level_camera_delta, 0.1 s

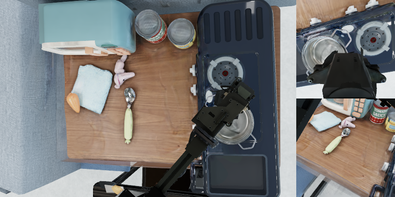R 18 666 -19, 0 100 -4, 21 4 98, 33. Camera 750, -26 97 -1, 97 26 0

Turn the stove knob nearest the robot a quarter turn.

R499508498498500501501
